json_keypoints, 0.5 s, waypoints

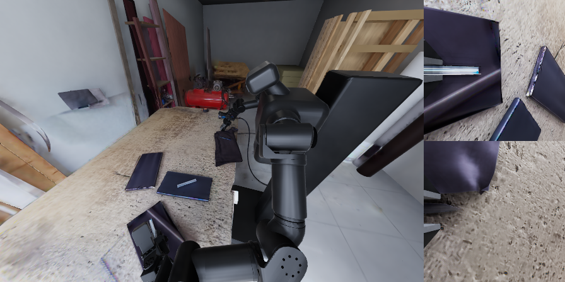R 319 -459 29, 45 22 -87, 43 -90 -1, 30. L 423 496 53, 60 -45 -67, -60 -80 0, 13. Camera 145 573 700, 21 -76 -62, -96 -27 0
{"right": {"points": [265.6, -485.6, 132.8, 308.6, -436.4, 29.1, 330.3, -481.4, 28.8]}, "left": {"points": [351.8, 550.1, 132.6, 413.7, 483.2, 52.8, 433.3, 509.4, 52.7]}}

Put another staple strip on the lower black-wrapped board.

{"right": {"points": [265.6, -485.5, 120.6, 308.6, -436.7, 16.7, 330.2, -481.5, 16.5]}, "left": {"points": [352.0, 549.9, 132.7, 417.7, 488.2, 52.8, 429.7, 504.3, 52.8]}}
